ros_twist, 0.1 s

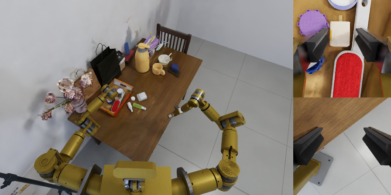R 496 -245 135, 25 18 -95, 42 -91 -6, 64. L 724 252 47, 42 -5 -91, -11 -99 0, 45. Camera -124 -40 1334, 55 1 -83, 3 -100 1

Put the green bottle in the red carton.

right_twist: {linear: {x: 0.000, y: 0.000, z: 0.000}, angular: {x: 0.00, y: 0.00, z: 0.00}}
right_gripper: {position: 0.064}
left_twist: {linear: {x: -0.002, y: 0.002, z: 0.050}, angular: {x: 0.00, y: 0.00, z: 0.00}}
left_gripper: {position: 0.047}
